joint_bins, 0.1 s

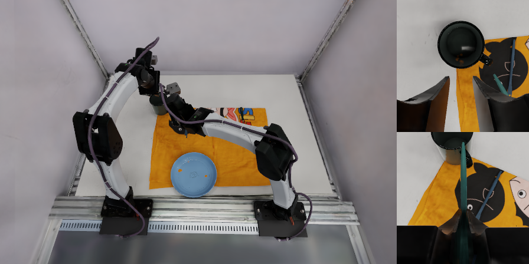R joints 56 118 97 -18 22 16, 362 125 158, 72 39 -57, 47 -88 0, 7. L joints -10 110 102 -47 -4 -8, 467 230 175, 56 -3 -83, -3 -100 1, 33. Camera -111 16 850, 49 1 -87, 2 -100 0

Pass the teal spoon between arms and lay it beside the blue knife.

130 135 133 125 138 137 0 129 132 134 125 124 122 96
